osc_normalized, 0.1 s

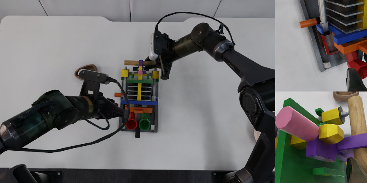R 391 -44 173, 4 67 -74, 100 -5 1, 17. L 213 77 234, 33 -37 -87, -32 -91 27, 21. Camera -1 1 858, 38 0 -92, -1 -100 0

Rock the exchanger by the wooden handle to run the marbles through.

[-0.018, 0.000, 0.011, 0.000, 0.000, 0.000, 1.00, 0.000, 0.000, 0.000, 0.000, 0.000, 0.000, 0.57]
